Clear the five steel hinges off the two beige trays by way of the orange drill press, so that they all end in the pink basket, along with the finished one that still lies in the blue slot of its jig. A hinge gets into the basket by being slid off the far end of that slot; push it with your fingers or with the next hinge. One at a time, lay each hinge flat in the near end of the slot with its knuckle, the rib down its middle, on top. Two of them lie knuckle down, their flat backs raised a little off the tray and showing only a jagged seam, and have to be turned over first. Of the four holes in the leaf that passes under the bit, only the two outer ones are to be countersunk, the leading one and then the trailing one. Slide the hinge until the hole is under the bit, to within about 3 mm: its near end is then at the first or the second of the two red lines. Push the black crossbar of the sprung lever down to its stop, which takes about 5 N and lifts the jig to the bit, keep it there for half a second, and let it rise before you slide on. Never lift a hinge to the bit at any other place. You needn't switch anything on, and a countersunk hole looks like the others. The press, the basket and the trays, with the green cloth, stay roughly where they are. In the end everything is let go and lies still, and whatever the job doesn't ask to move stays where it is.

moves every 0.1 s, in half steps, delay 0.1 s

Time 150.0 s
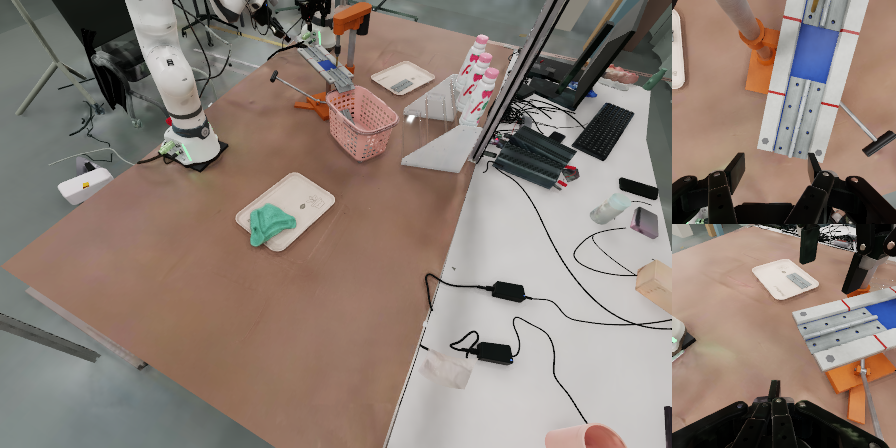C554 R455661614569571515522500402000e390549508 L485645604501600500429500429069e486544720

R544506507 L535474529501484502500
R547506514500496500500 L533480530500484500500
R548502523 L539494532500480500500
R559502519 L562498538500476500500
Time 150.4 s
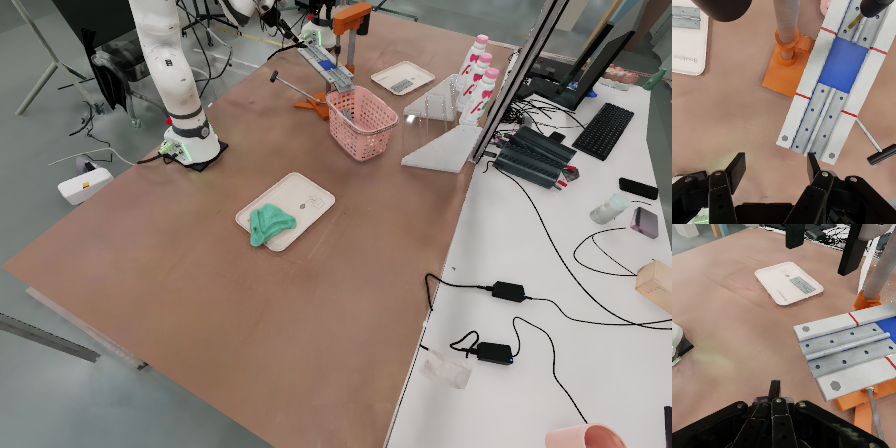C554 R465662615569571517524500403000e395551509 L493641610500600501440501420068e484544726

R556508509 L563498540498476501500
R535504489 L556506535500478500500
R520500474 L557510532500478500500
R516500461 L561512527500476500500
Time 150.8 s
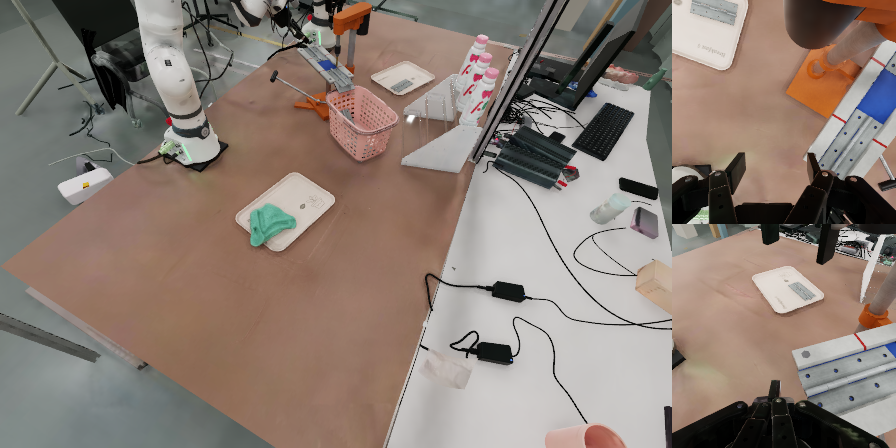C554 R475663615569571517524499403000e401553510 L506641618500600501456501410068e483545732

R519498459 L563514526498476501500
R523500457 L564518524499478498500
R524504454 L562520520499478498500
R527504451 L560522517500478500500
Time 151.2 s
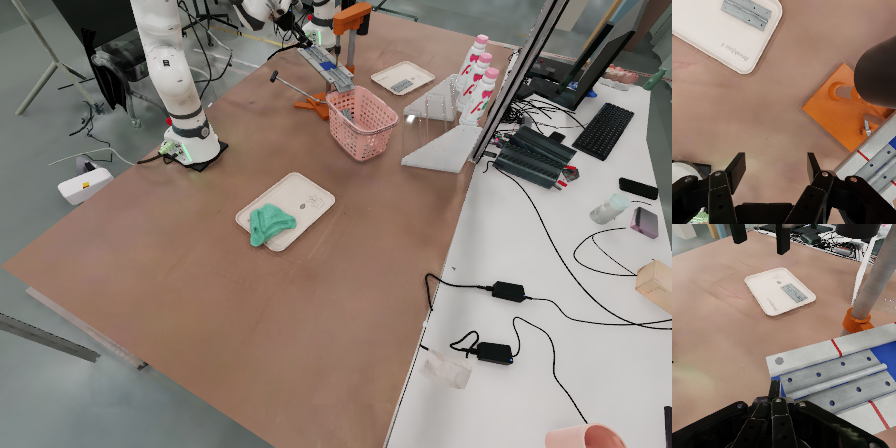C554 R480662607569571517524500403000e399551507 L520644623500600500472500404068e482545732

R525502452 L562526516500476500500
R525500452 L564532510500476500500
R525500452 L562532507499478498500
R521500458 L562534502500478500500
